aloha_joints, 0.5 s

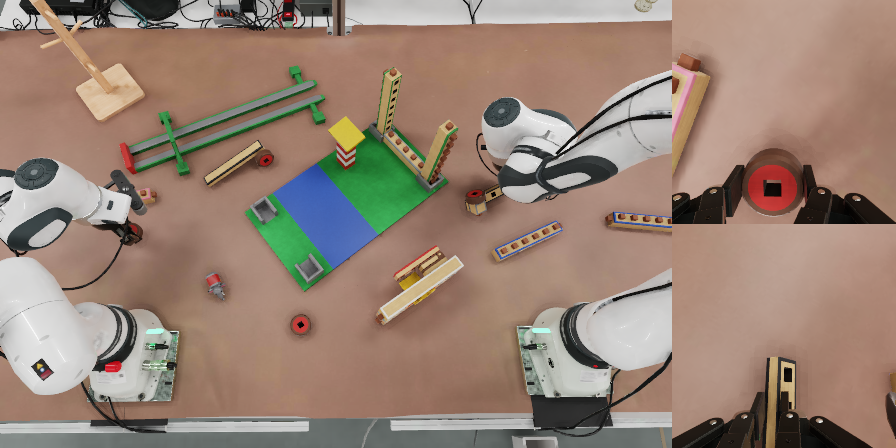R joints 22 9 -3 -146 -41 142 114, 417 -460 46, 2 -44 -90, -86 -47 21, 17. L joints -50 -37 83 -173 77 143 11, 272 562 43, 2 0 -100, -78 -63 -1, 51. Camera -87 15 1036, 35 1 -94, -1 -100 -1
[-0.874, -0.643, 1.448, -3.024, 1.339, 2.494, 0.194, 0.59, 0.377, 0.165, -0.054, -2.541, -0.718, 2.476, 1.996, 0.19]

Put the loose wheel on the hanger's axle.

[-0.878, -0.639, 1.444, -3.029, 1.314, 2.493, 0.199, 0.13, 0.375, 0.129, -0.038, -2.550, -0.707, 2.448, 1.994, 0.00]
